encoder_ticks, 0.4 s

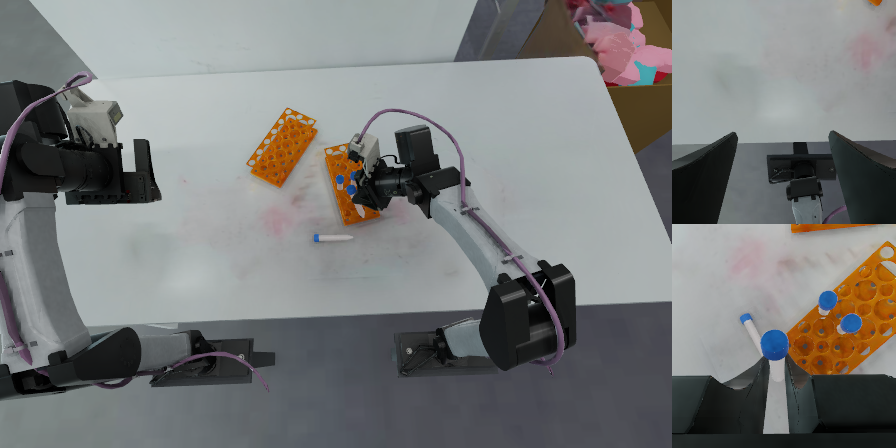R joints 16 89 64 -26 -40 -26, 332 -86 156, 30 75 -59, 86 -48 -17, 13. L joints 10 86 111 -87 4 11, 280 326 314, 48 1 -88, -2 -100 -2, 87. Camera -5 -40 852, 36 0 -93, -4 -100 -2
2226,3056,2777,1751,1592,1756,13,2165,3029,3312,1061,2098,2170,87

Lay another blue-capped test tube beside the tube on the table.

2361,3154,2915,1556,1778,1708,0,2165,3029,3312,1061,2098,2170,87
